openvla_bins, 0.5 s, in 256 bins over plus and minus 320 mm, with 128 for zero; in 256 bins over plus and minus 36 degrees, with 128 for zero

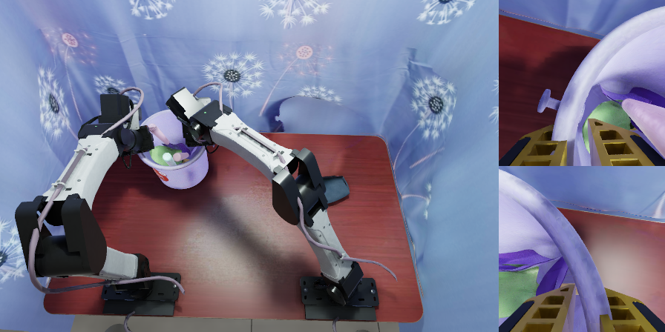R -138 -89 881, -16 0 99, 98 -9 16, 10. L -306 -69 866, -2 -4 100, 98 -21 1, 10. Camera 865, 1 -51 -86

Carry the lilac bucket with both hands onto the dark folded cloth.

138 120 111 128 128 132 0 138 120 111 127 130 131 0
